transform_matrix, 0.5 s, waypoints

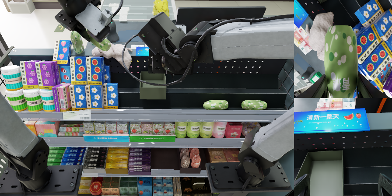R 277 -77 190, 79 -1 -62, -4 -100 -3, 76. L 305 144 273, 34 -16 -92, -68 63 -37, 34. Camera -232 2 566, 69 -2 -72, -2 -100 1
right matrix: 0.616 -0.044 0.786 0.277 -0.053 -0.999 -0.015 -0.077 0.786 -0.032 -0.618 0.190; gripper: 0.076
left matrix: -0.646 -0.681 0.345 0.305 -0.756 0.634 -0.164 0.144 -0.107 -0.366 -0.924 0.273; gripper: 0.034

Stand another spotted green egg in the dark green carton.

right matrix: 0.588 -0.013 0.809 0.324 -0.017 -1.000 -0.003 -0.129 0.808 -0.012 -0.588 0.226; gripper: 0.060
left matrix: -0.646 -0.680 0.346 0.305 -0.756 0.634 -0.164 0.144 -0.108 -0.368 -0.924 0.273; gripper: 0.029
